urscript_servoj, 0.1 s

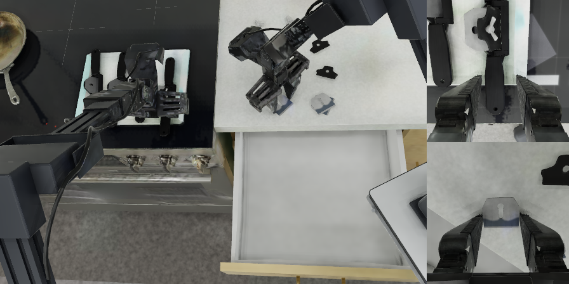R joints 16 41 18 -2 29 0, 368 -191 12, -1 -1 -100, 28 -96 1, 44. L joints -29 47 0 4 26 -2, 458 55 35, 25 -13 -96, -46 -89 1, 40. Camera 2 3 850, 39 -2 -92, -42 -90 -16
servoj([0.2813, 0.7089, 0.3208, -0.0321, 0.5137, -0.0075]) # right
rq_move(84) # right
servoj([-0.5009, 0.8135, -0.0001, 0.0693, 0.4529, -0.0418]) # left
rq_move(100) # left

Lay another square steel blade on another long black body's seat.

servoj([0.2858, 0.6926, 0.3143, -0.0199, 0.5302, -0.0229]) # right
rq_move(99) # right
servoj([-0.4950, 0.8303, -0.0102, 0.0742, 0.4496, -0.0497]) # left
rq_move(95) # left
